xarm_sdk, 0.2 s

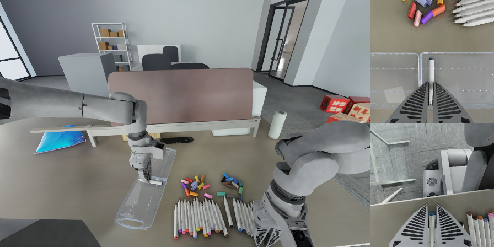R -23 -200 27, -1 0 -100, 5 100 0, 17. L 205 201 30, 1 0 -100, -99 17 -1, 10. Base. Camera -240 25 568, 87 2 -50, 1 -100 -1
right.set_servo_cartesian([-23.0, -199.6, 26.8, 179.8, -0.4, 177.1])
right.set_gripper_position(121)
left.set_servo_cartesian([205.1, 201.5, 29.6, -179.7, 0.0, -99.5])
left.set_gripper_position(69)
base.move(0.0, 0.0, 0.0)

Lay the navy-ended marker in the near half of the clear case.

right.set_servo_cartesian([-20.2, -199.9, 22.8, 179.8, 0.1, 177.3])
right.set_gripper_position(129)
left.set_servo_cartesian([200.9, 201.8, 21.6, -180.1, -0.1, -99.4])
left.set_gripper_position(0)
base.move(-0.1, 0.0, 0.0)
